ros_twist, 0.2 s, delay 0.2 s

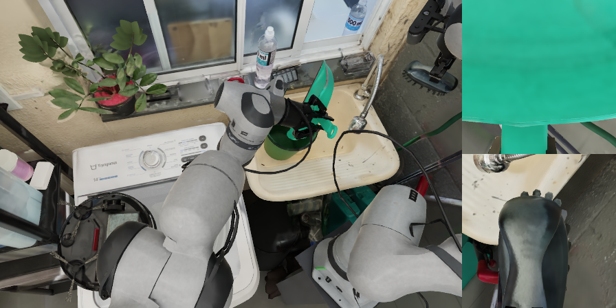R 236 -706 415, -8 -26 -96, 34 -91 22, 11. L 331 -484 250, -44 -79 -42, 27 -56 78, 29. Camera 64 15 987, 39 -24 -89, -52 -85 0

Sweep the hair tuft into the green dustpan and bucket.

right_twist: {linear: {x: 0.000, y: 0.000, z: 0.000}, angular: {x: 0.00, y: 0.00, z: 0.00}}
right_gripper: {position: 0.000}
left_twist: {linear: {x: -0.073, y: 0.084, z: -0.026}, angular: {x: 0.11, y: -0.47, z: -0.56}}
left_gripper: {position: 0.000}
